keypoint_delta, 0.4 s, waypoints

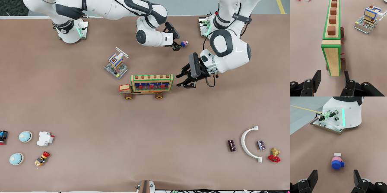R 199 962 746, 67 63 39, 50 1 -87, 72. L 167 856 410, -70 72 -2, -2 0 100, 48. Camera 1038, -2 94 35, 100 2 0

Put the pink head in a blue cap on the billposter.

R512522504506495498501496506 L500500500500500496500500505
